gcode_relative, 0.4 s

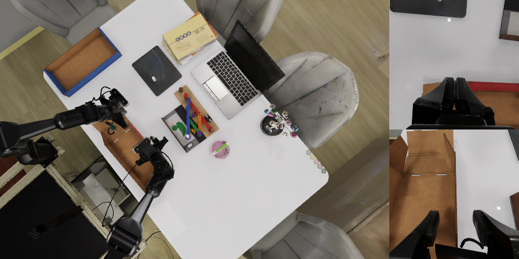R 387 12 50, -5 67 -74, 100 3 -4, 49. L 401 178 101, 29 2 -96, 1 -100 -2, 0. Camera 533 -142 1063, 6 7 -100, 77 -64 0

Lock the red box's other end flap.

T1 G91 G1 X-1.8 Y2.3 Z-2.7 A-0.3 B0.3 C0.0 S0.0
T2 G91 G1 X-0.5 Y0.8 Z-0.8 A-0.5 B0.5 C0.6 S0.0
